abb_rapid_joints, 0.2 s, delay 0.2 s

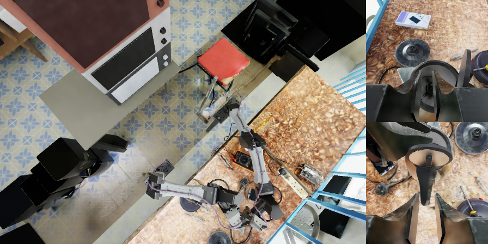R joints 38 92 87 -41 34 34, 375 -126 246, 80 -8 -59, -15 -99 -6, 23. L joints -32 146 138 -8 52 13, 487 -138 216, 8 -98 -17, -100 -8 0, 16. Camera 22 -125 1271, -13 13 -98, 68 73 0
T_ROB_R: MoveAbsJ [38.2,92.0,86.8,-40.5,34.3,34.0], vmax, fine, tool0;
T_ROB_R: g_MoveTo 23.3;
T_ROB_L: MoveAbsJ [-32.3,145.7,137.5,-8.0,52.3,13.0], vmax, fine, tool0;
T_ROB_L: g_MoveTo 15.8;

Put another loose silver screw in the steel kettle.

T_ROB_R: g_MoveTo 23.7;
T_ROB_L: MoveAbsJ [-25.7,129.8,120.3,-14.0,54.2,16.0], vmax, fine, tool0;
T_ROB_L: g_MoveTo 15.0;
